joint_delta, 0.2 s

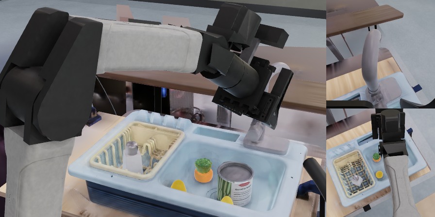R joints -21 103 88 -20 2 1, 473 -181 154, 76 -31 -57, -38 -92 0, 74. Camera -241 -310 520, 82 37 -44, 41 -91 0

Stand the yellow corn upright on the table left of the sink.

R487451499394474465499
